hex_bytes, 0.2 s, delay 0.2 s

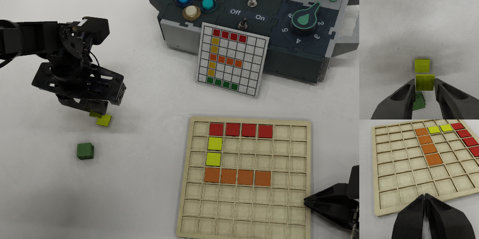R 110 711 183, -79 54 29, 35 1 94, 0. L -251 674 360, 0 100 -1, 96 0 -29, 22. Camera 729, -13 89 43, 99 14 0

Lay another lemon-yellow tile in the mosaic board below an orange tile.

800800800800800800FFF7FB802805800800800CBE
